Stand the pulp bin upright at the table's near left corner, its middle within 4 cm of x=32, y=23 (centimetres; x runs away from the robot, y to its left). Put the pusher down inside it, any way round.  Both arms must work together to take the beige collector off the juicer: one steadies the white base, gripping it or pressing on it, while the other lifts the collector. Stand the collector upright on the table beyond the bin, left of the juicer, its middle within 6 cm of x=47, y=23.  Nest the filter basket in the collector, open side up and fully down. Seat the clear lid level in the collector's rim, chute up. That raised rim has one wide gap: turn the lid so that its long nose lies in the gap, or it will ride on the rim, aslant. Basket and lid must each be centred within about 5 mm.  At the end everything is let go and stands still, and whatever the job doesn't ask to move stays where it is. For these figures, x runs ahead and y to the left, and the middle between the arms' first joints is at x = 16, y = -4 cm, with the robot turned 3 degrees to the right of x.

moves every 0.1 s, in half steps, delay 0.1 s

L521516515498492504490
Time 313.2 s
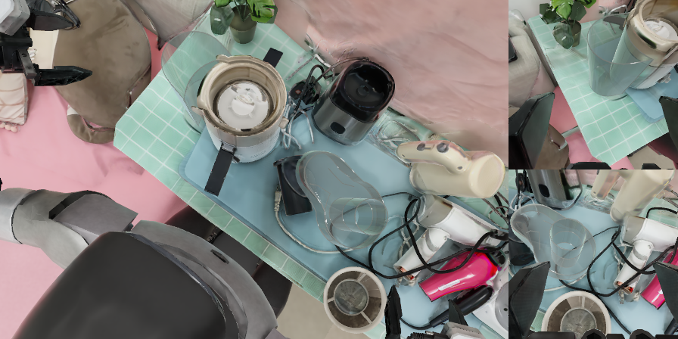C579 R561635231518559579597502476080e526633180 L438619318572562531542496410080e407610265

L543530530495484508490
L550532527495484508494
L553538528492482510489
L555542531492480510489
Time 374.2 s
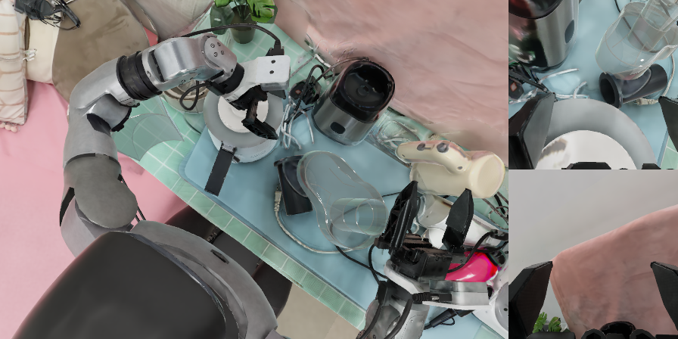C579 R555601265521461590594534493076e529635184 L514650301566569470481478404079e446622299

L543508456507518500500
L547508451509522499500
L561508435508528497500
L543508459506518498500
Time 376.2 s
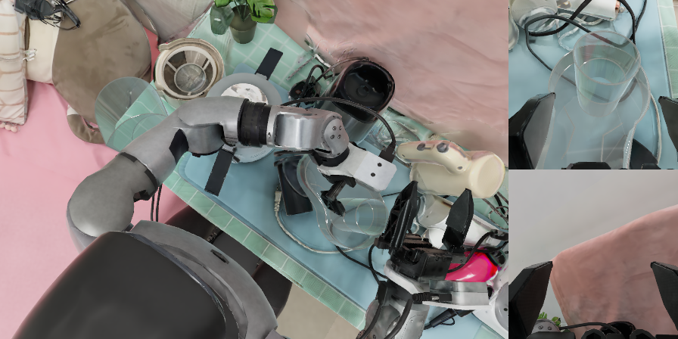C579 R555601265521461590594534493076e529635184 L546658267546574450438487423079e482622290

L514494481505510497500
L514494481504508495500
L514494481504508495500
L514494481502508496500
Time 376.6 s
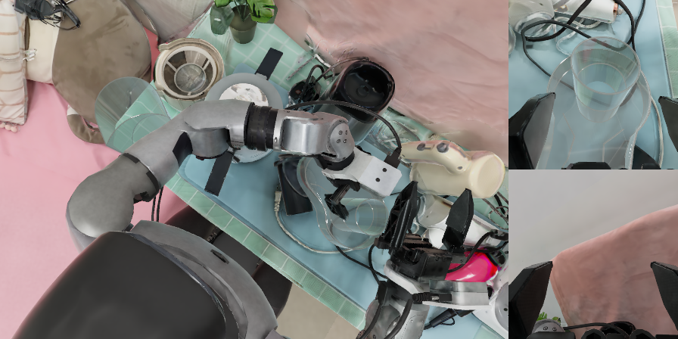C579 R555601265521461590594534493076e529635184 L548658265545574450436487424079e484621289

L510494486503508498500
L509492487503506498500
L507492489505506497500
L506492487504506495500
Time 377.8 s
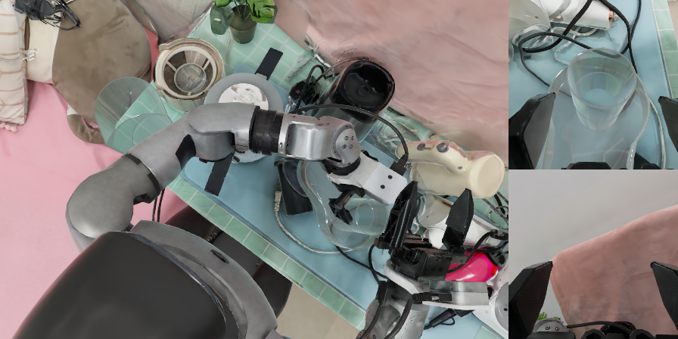C579 R555601265521461590594534493076e529635184 L550657263544574449433489427079e486621287

hold
L509514492501502502500
L518526484503504501500
L523540481
L521548484
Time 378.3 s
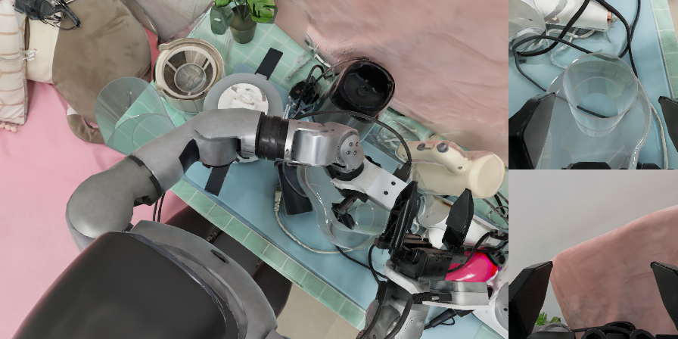C579 R555601265521461590594534493076e529635184 L552660261543574448432489428079e488621285

L518554487
L516558485
L510540494
L503522501
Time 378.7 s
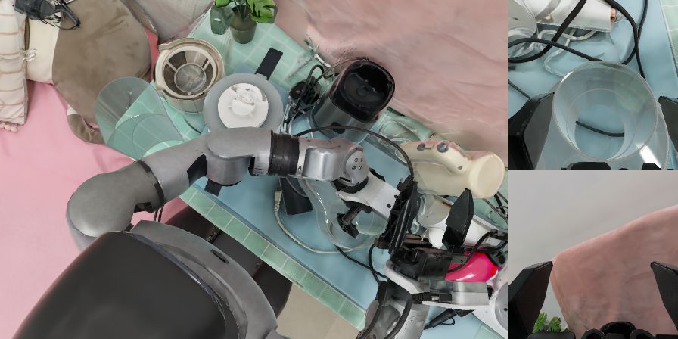C579 R555601265521461590594534493076e529635184 L555668257543574448431490428079e491623279

L498510504
L497508499
L496508500498500501470
L497506499498502501470
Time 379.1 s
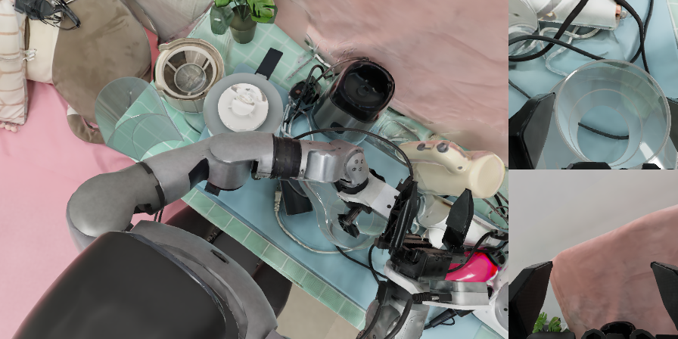C579 R555601265521461590594534493076e529635184 L555669258543574449432490428073e492624278

L499504498500502500482
L499504503501500502483
L497504502501500502483
L497504502501500502483
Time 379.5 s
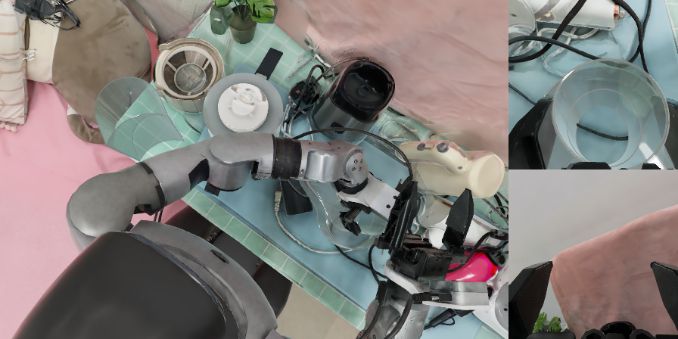C579 R555601265521461590594534493076e529635184 L556669257543574448431490428067e492624278

L493482507
L488462515
L487444517
L494430509495502496490
L494426506494502494490
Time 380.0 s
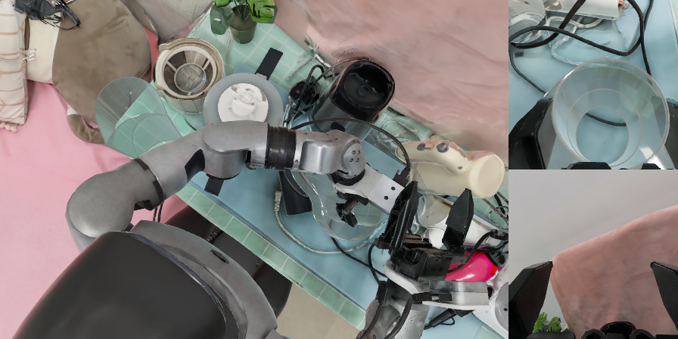C579 R555601265521461590594534493076e529635184 L553665262542576451432490427067e490622282

L493428507495502496490
L497446502497502495490
L501464494497504495490
L506478494497502495490
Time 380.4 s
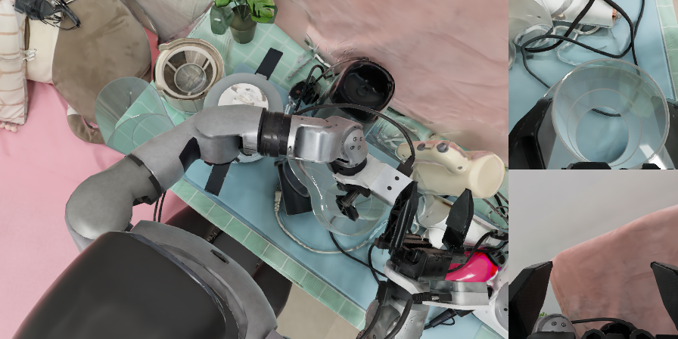C579 R555601265521461590594534493076e529635184 L551657263542576450432490427067e488619286

L507482496497502495490
L507482496497502495490
L508482497497502495490
L507486496
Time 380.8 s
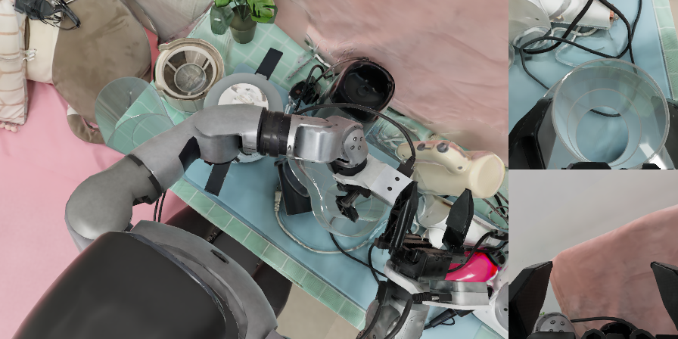C579 R555601265521461590594534493076e529635184 L551656263542576450432489428067e488619286

L504492500
L502496499
hold
hold
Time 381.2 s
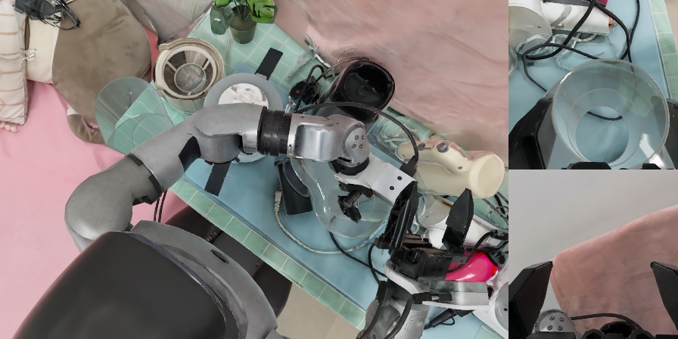C579 R555601265521461590594534493076e529635184 L552655263543574449431490428067e488618287

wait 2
L479466523493500488490
L458430546486502478490
L440402559481504470490
L438394544480510468490
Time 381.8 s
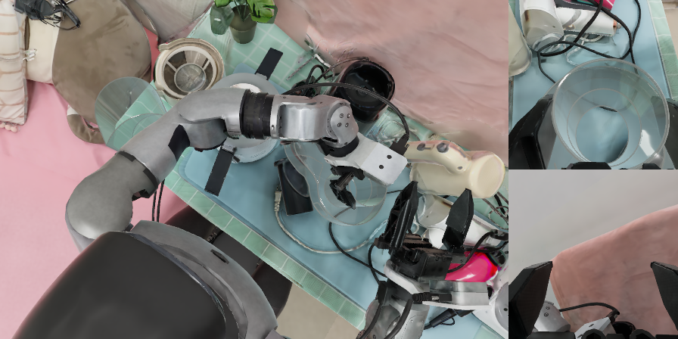C579 R555601265521461590594534493076e529635184 L547648270549569447432492427067e481618292

L440392543479510466490
L441390545478510464490
L440390552478508464490
L440390555478506464490
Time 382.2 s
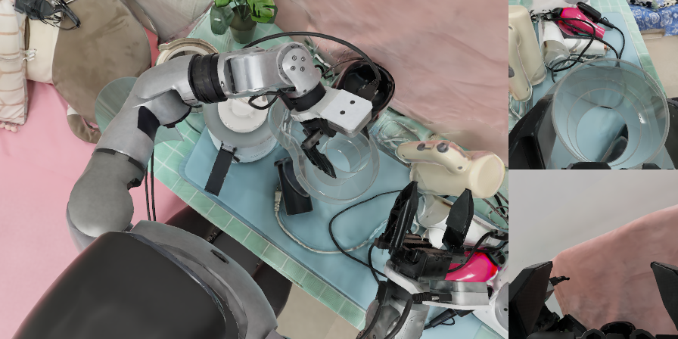C579 R555601265521461590594534493076e529635184 L537631280558552438428496430067e468616300

L438396558479504466490
L438404563481502470490
L438430563485494476490
L441454561488488484490
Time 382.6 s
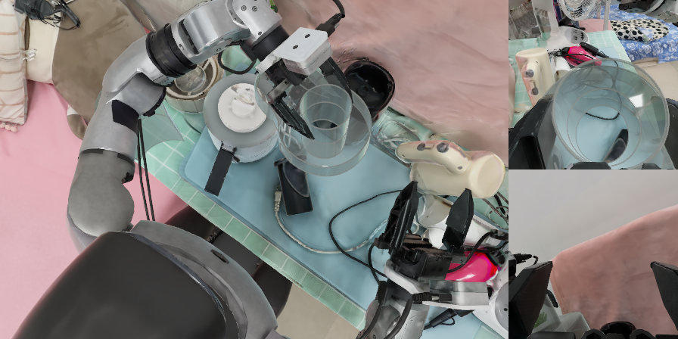C579 R555601265521461590594534493076e529635184 L526614290565534432427502432067e458613302

L452474547492488491490
L453492546496482498490
L448508552498476504490
L448514549499476506490
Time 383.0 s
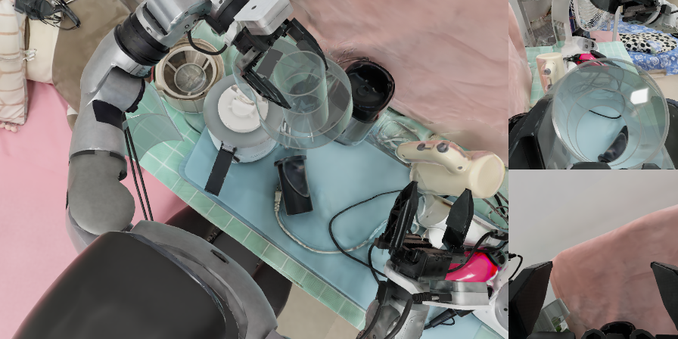C579 R555601265521461590594534493076e529635184 L517610300572528437434502425067e451612302

L451518545500476507490
L449524546501474509490
L448526549503472508490
L448524549503472508490
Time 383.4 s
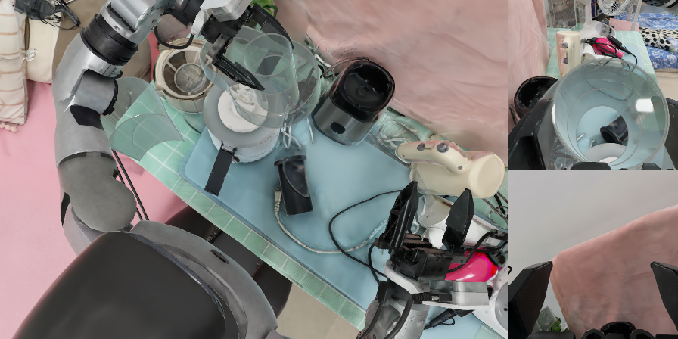C579 R555601265521461590594534493076e529635184 L508614308579533449446499416067e442613300

L446524553504470510490
L448524552504470510490
L447526555504470510490
L444528557504468510490
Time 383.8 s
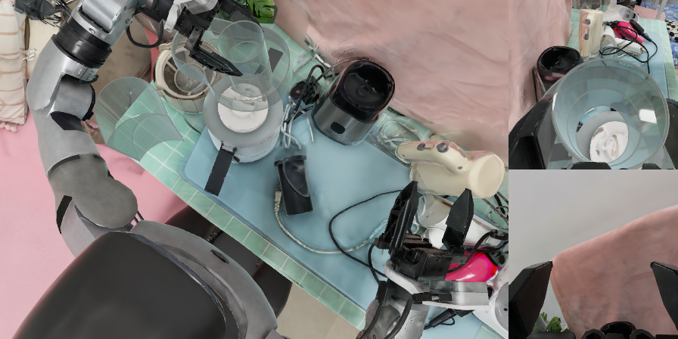C579 R555601265521461590594534493076e529635184 L499619316584539463461497408067e434612297

L445526556504468510490
L444528557504468510490
L442528558504468510490
L442528558505468511490
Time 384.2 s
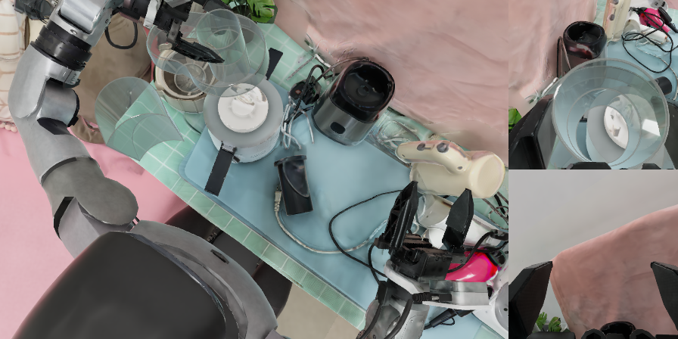C579 R555601265521461590594534493076e529635184 L491624325587544478477497403067e430611295

L439530557505468511490
L438532558504466514490
L440532555503468512490
L448546538504476510490
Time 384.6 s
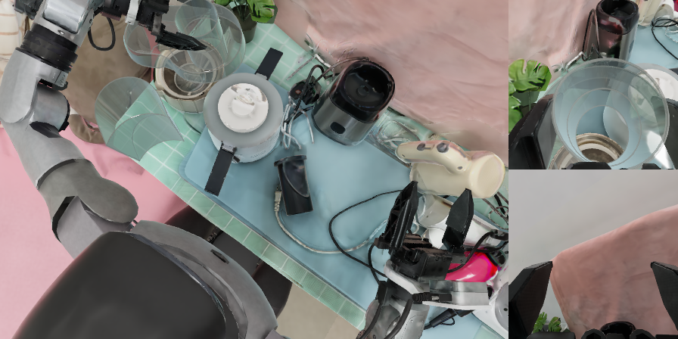C579 R555601265521461590594534493076e529635184 L482630334587550494495497400067e427611293

L453562523503482508490
L458560512504486507490
L470548505504490502490
L478540499503494501490
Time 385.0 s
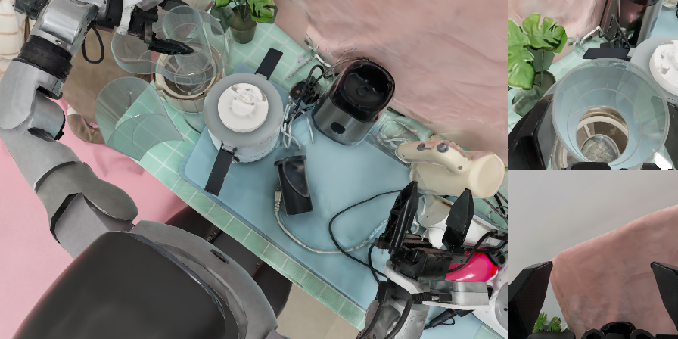C579 R555601265521461590594534493076e529635184 L474640337584554503505498400067e425614291

L486534497
L487528499
L486526500
L485522498
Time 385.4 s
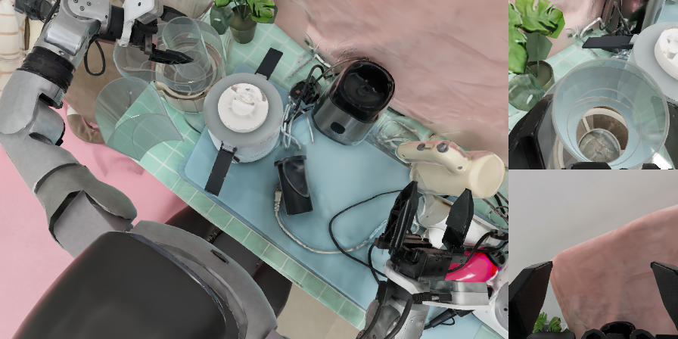C579 R555601265521461590594534493076e529635184 L473646336585552503505498400067e424617289

L486520500
L486516500
L488516500
L486516500
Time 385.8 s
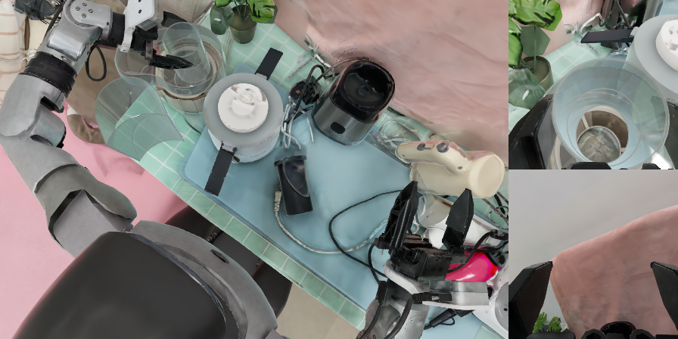C579 R555601265521461590594534493076e529635184 L473649335585552504505498400067e423618289

L486516500
L486516500
L487510501
L488506503
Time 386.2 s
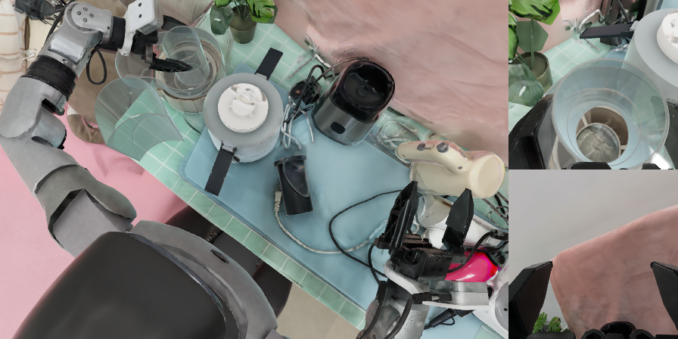C579 R555601265521461590594534493076e529635184 L472651335585552504505498400067e423619288

L488506503
L489506502
L489506502
L491504501
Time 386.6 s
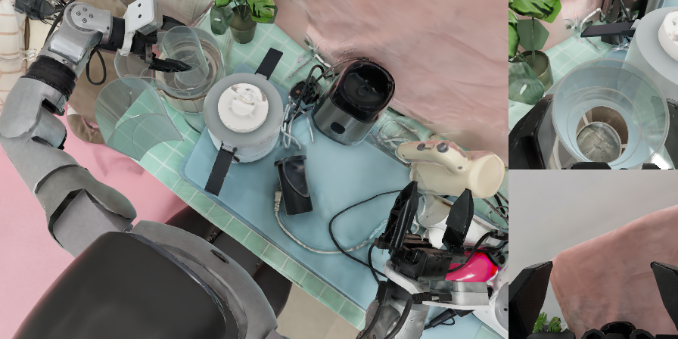C579 R555601265521461590594534493076e529635184 L472651335585553504506498400067e423619288

L494502502
L496500500
hold
hold
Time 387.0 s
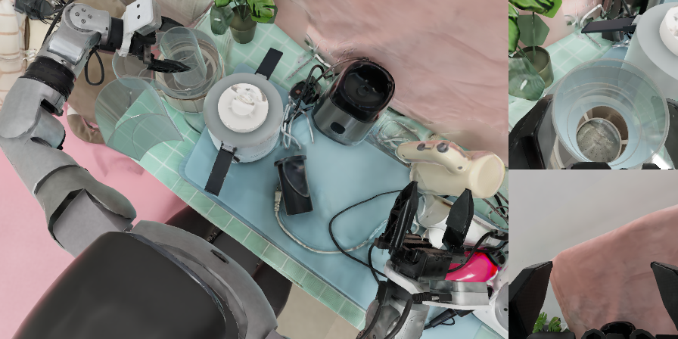C579 R555601265521461590594534493076e529635184 L471651335584554505507498400067e423619288

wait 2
L499510503
L498518504502500499490
L498526504
L498526501
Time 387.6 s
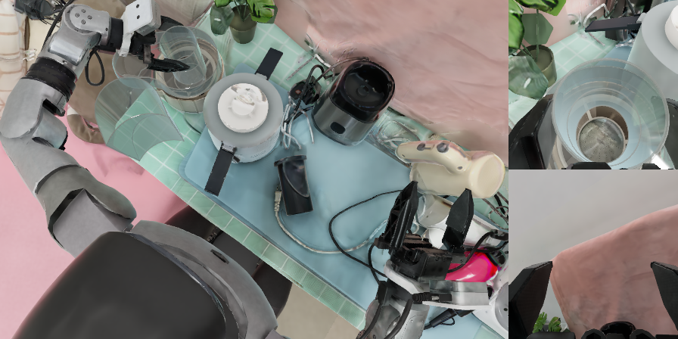C579 R555601265521461590594534493076e529635184 L470653336585553506508499400067e423620288

L502516499
L502514499
L502514496
L501516497
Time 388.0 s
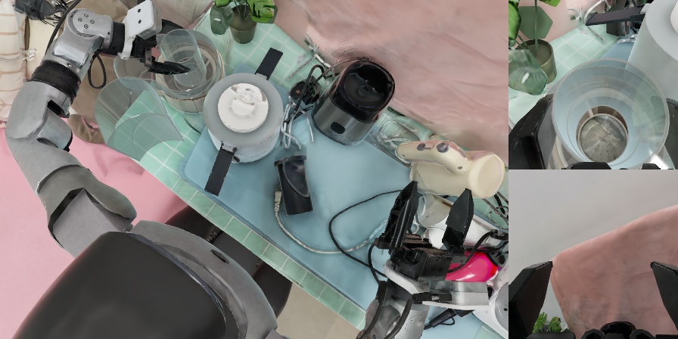C579 R555601265521461590594534493076e529635184 L470656336584553507508500400067e424621288

L502514496
L501516497
L503516498
L503512498
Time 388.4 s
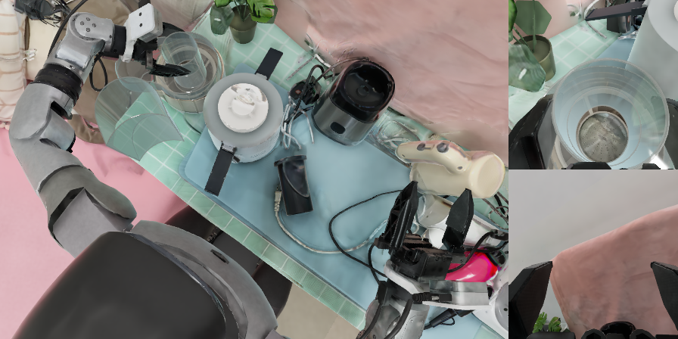C579 R555601265521461590594534493076e529635184 L470658336584553507508500400067e425622288

L503508498
L503504498
L503504498
L504504495
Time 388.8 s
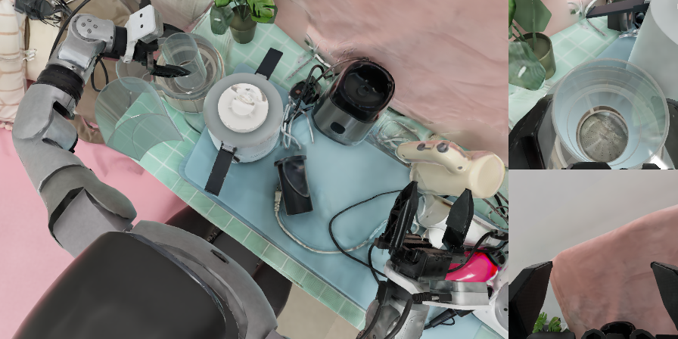C579 R555601265521461590594534493076e529635184 L470658336584553507508500400067e425623288

L504504495
L503502498
L503502498
hold
hold
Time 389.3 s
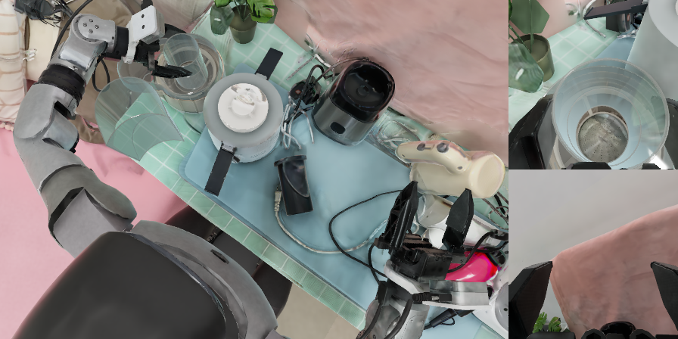C579 R555601265521461590594534493076e529635184 L471659336585553506507500400067e425623288

hold
L499502498498500501514
L499502498500500500513
L499502498500500500511
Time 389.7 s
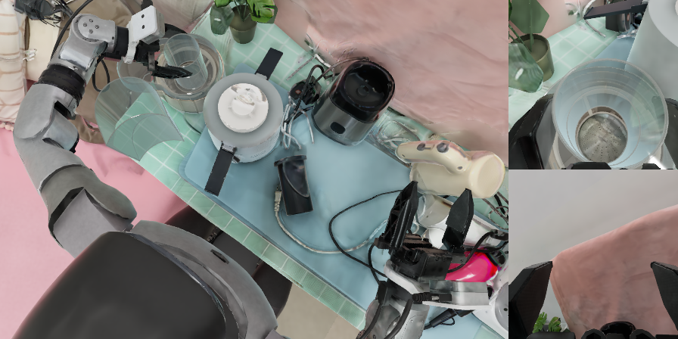C579 R555601265521461590594534493076e529635184 L471659336585553506507500400073e425623288

hold
hold
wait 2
L500476500
L501454502
